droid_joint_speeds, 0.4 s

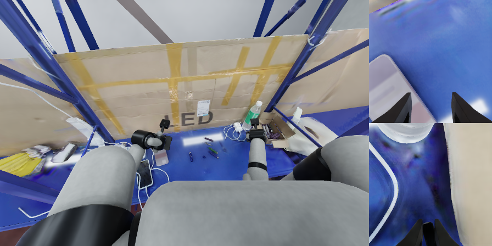R joints 9 -4 20 -104 -35 52 -19, 532 -386 36, 55 -35 -76, -19 -94 30, 9. L joints 19 34 -3 -141 38 73 13, 442 166 111, 53 -18 -83, -29 -96 2, 32. Torso joints 696. Base. Camera 66 62 652, 70 1 -72, 0 -100 -1

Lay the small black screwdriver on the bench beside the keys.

[0.10, 0.00, -0.11, -0.30, -0.03, 0.25, -0.12, 0.95, 0.00, 0.00, 0.00, 0.00, 0.00, 0.00, 0.00, 0.64, 0.000, 0.000, 0.000, 0.000]
